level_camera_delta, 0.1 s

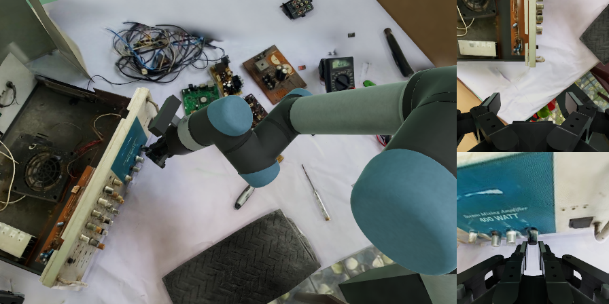R -178 809 333, -66 75 6, 32 21 92, 14. L -332 537 13, -2 100 -2, 95 1 -32, 85. Camera 853, 0 93 38, 100 0 0

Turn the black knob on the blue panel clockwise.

R500499501485500506489 L500500500
